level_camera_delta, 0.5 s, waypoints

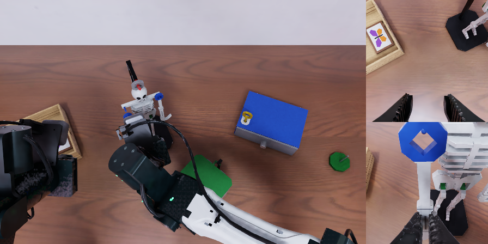R -115 611 261, -34 50 80, 92 0 39, 8. L -241 550 183, 3 82 57, 100 0 -6, 23. Camera 803, -1 90 44, 100 1 0

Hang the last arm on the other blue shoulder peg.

R495504510499501501492 L500500500500500500499
